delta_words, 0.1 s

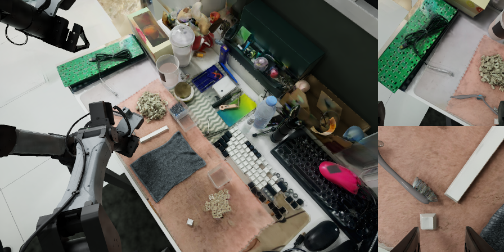R -199 738 233, 14 96 26, 91 -1 -42, 39. L -322 477 445, 17 89 42, 92 1 -40, 98. Camera 785, 0 93 37, 100 0 0

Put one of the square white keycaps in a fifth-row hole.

R left 1 up 1 tipaway 1 tipright 2 open 1
